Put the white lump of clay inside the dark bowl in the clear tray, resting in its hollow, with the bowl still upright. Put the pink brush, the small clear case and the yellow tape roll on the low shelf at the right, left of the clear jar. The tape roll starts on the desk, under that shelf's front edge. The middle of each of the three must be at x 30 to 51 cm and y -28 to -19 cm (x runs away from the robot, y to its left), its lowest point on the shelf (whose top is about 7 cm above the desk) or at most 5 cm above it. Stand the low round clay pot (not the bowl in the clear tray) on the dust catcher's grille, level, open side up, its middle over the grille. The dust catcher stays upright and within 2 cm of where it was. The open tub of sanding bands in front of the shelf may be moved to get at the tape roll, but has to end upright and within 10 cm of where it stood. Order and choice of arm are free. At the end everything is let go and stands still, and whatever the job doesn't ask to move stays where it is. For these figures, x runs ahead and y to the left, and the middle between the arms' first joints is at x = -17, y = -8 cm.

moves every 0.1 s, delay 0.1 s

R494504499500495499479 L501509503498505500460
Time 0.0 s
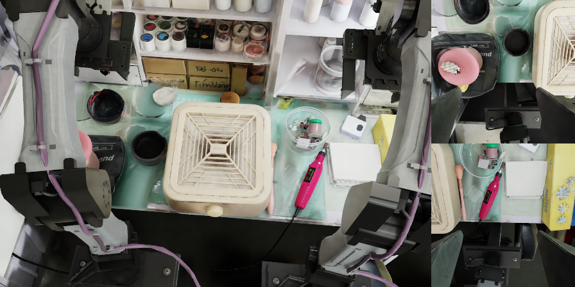C558 R567642362500589546600503493087 L447639374504587549600501491087

R488509499500489498479 L502518507496510501460
R480523498500479498488 L504536514494519501461
R472531496502470497500 L507548519494528501482
R469544495502464499500 L509558519493534500490
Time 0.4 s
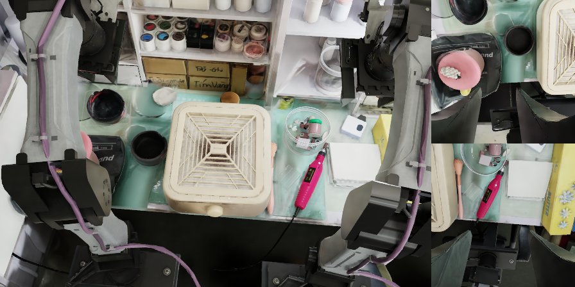C558 R563651362495590543600502507066 L447650377508590542597502477031

R469554495502461501500 L511559518495537498500
R469562495503461502500 L512560517497539497500
R468566493504460503500 L512560516500540496500
R467565490507460504500 L514561514502540494500
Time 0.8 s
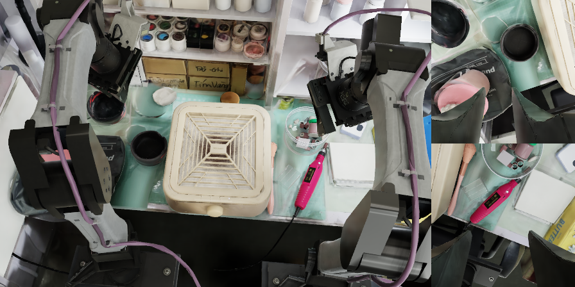C558 R554677361478590538589502546066 L450674383523593529581498441030

R467563489509460505500 L515561512504540493500
R467554490510463506500 L515556510506537492500
R468546492510465506500 L515550508507535492500
R472530496510472506500 L513536506508528492500
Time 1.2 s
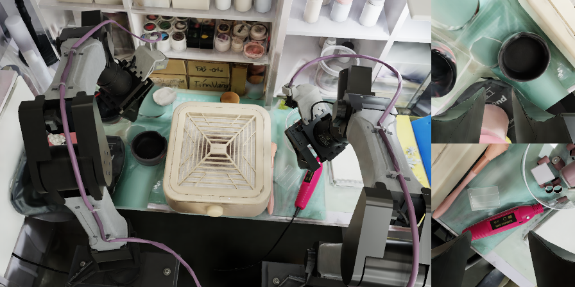C558 R547696358464586535571501570066 L452692385535591522558496419030

R475520498508478505500 L512525505507522493500
R482509500506485504500 L509512504506514494500
R487503499503490504500 L507504504504508495500
R490500500502494503500 L506500503503504496500
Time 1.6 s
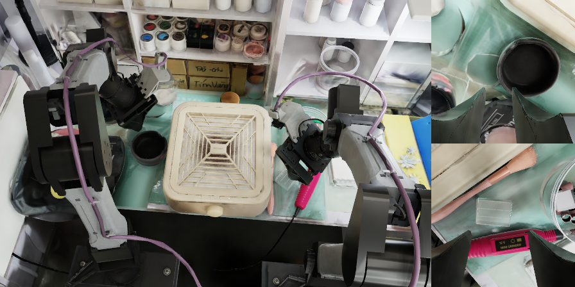C558 R543701357456583534559498581066 L454699385542589519544498410030

R492500500501496503500 L505500503502502496500
R492500500501497503500 L505500503502502496500
R493500500501497502500 L504500503502501497500
R494500499500497502500 L504500502501501497500
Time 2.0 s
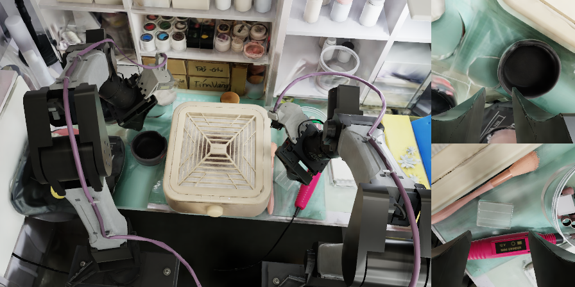C558 R542700358455583534557498582066 L454698386544588520542499409030

R496500500 L502500500
R498500500
hold
hold
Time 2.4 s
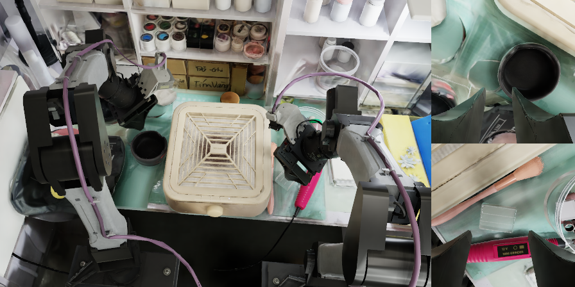C558 R541701358453582533556499583066 L455698386545587520542499409030

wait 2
R497510500 L501511500
R494521499 L503522500
R495521496 L503521498
R498519494497503500500 L503520497
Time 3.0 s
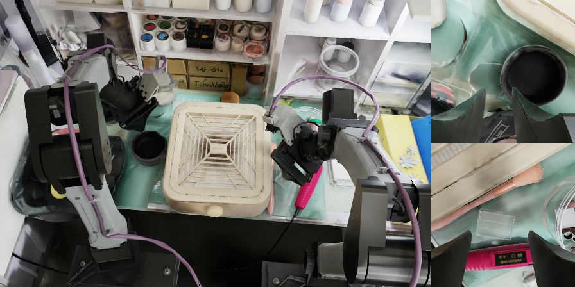C558 R539705358452581533553498585066 L455704386545587520542499409030

R500515498499503500500 L502517500
R501513498498503500500 L502514499
R502512496497503499500 L502514497
R502510498498503499500 L502512499
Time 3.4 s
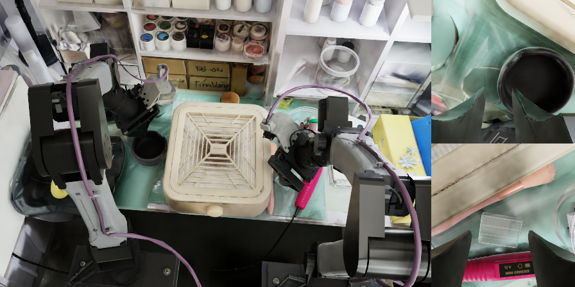C558 R539709358452581533554497584066 L455709386545587520542499409030

R502509498498503499500 L502512499
R503510498498503499500 L502511499
R503507498498503499500 L502507499
R503508498498503499500 L502503499
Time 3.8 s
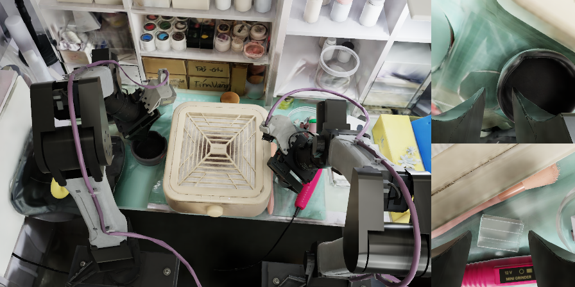C558 R539711358452581533554498584066 L455712386545587520542499409030

R503509499499503499500 L502501500
R503512498498503499500 L502501500
R503510497498503499500 L502501500
R503507497498503499500 L502501500
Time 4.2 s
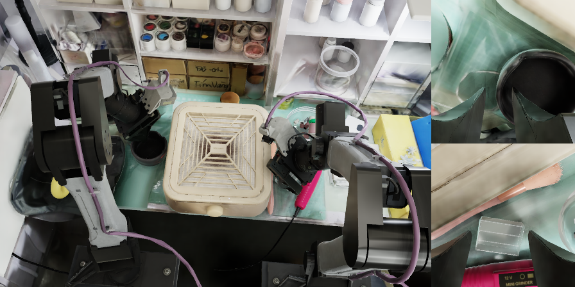C558 R539713358452581533554498584066 L455712386545587520542499409030

R503504498499503499500 L502500499
R503503499499503499500
R503503499498503499500
R503502499499503499500
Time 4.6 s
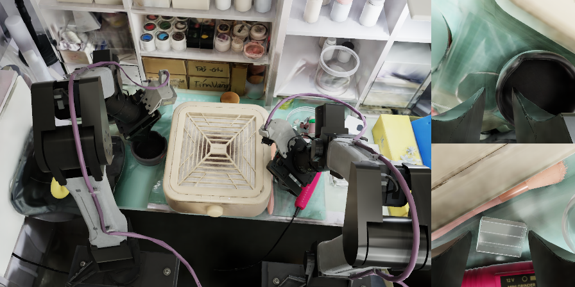C558 R539714358452581533554498584066 L456712386546587520542498409030

R503501500
R502501500
hold
hold
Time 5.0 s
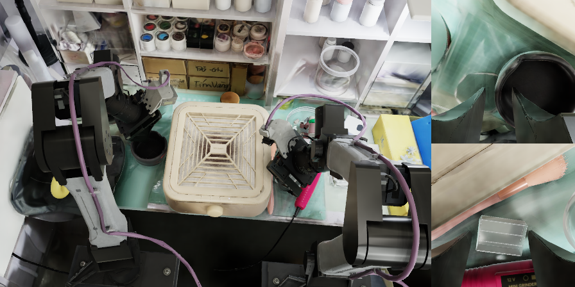C558 R539714357453582533556498583066 L456712386546587520542498409030

hold
hold
R500499500500500500460 L499500501500500501470
R500499500500500500460 L499500501500500501470
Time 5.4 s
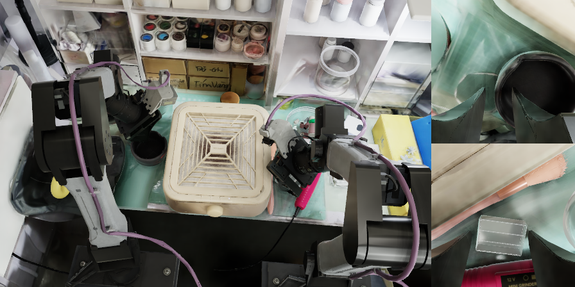C558 R539714357453582533556498583054 L456712386546587520542498409013

R500499500500500500460 L499500501500500501488
R500499500500500500460 L495501501500501502491
R500499500500500500460 L495501501500501503491
L496501501501501502491
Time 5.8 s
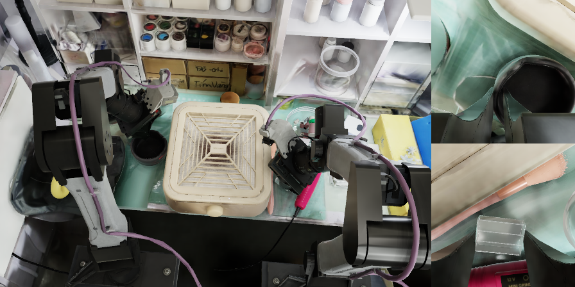C558 R539714357454582533556498583054 L457712386547586520543497410010

R500488500 L496491501
R500477500 L496481501
R501461507505502500490 L494466503502499502491
R503449518511504499490 L494451510505497500491
R507443528520510498490 L491434516508487499491
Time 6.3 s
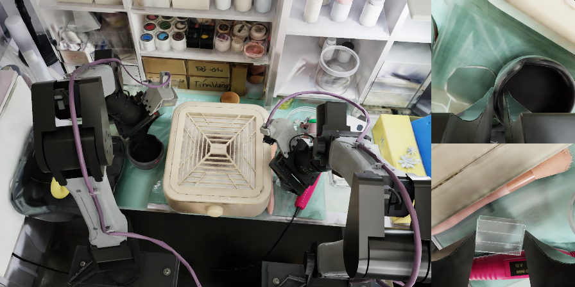C558 R539706356454582533557498582054 L455709382543589514542494410010

R510444535526515498490 L487425517509477498491
R512450543528521500490 L511428510507478497491
R512459544526524502490 L537434503505482496491
R510476543519527508490 L563452496503491495491
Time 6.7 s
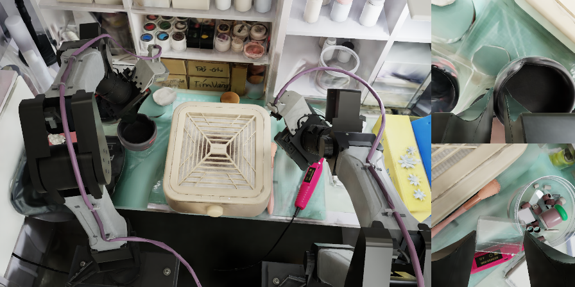C558 R543687371464564568569470565054 L455690385537589526556501417010

R510489541515529512490 L575466492502496494491
R511497542513530516490 L577477488501498494491
R512505541511531519490 L576482487501499494491
R513510539511530521490 L566487484501499495491
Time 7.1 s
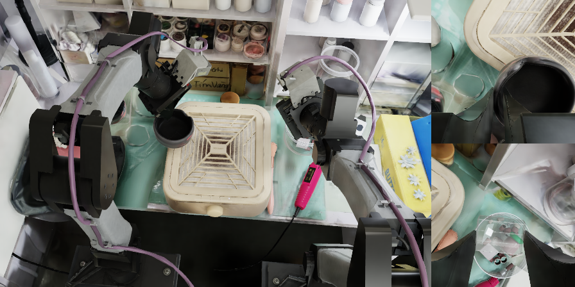C558 R545680388478539589587467536054 L480685381538589524551501414010

R513513538511530523490 L557491483500499495491
R511519531510527523490 L540493486500498495491
R509523526510525523490 L529496488499497495491
R508524516506520519490 L516496492498497496491
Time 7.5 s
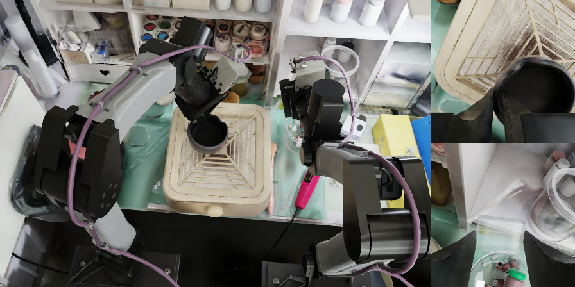C558 R548681402495517598598484508054 L495685378540589524548503412010

R508523509503516515490 L510496494498497496491
R507514504501511510490 L507495496499497496491
R504508501500507506490 L507495496499498496491
R502504500500504503490 L507495495499498495491
